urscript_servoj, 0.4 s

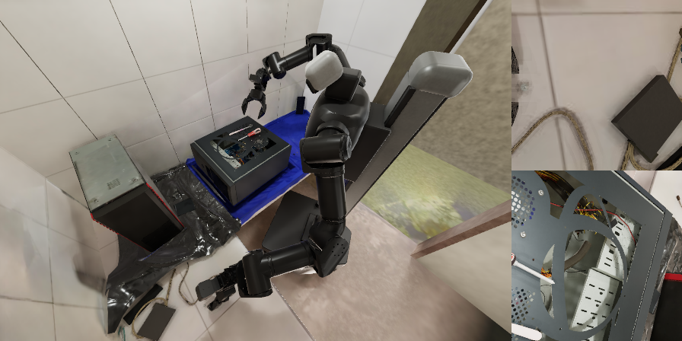R joints 57 -125 -48 -100 -66 10 50, 468 -139 317, 0 67 -74, 100 -1 0, 92. L joints 25 28 50 -91 58 50 22, 216 728 30, 36 50 -79, 82 -57 1, 24. Camera 15 706 944, 29 -58 -76, -89 -45 1
servoj([1.0001, -2.1754, -0.8362, -1.7522, -1.1557, 0.1716, 0.8759]) # right
rq_move(0) # right
servoj([0.4303, 0.4803, 0.8773, -1.5862, 1.0071, 0.8767, 0.3855]) # left
rq_move(190) # left

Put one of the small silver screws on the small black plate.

rq_move(1) # right
servoj([0.3769, 0.5228, 0.8225, -1.4620, 0.9614, 0.8202, 0.3352]) # left
rq_move(202) # left
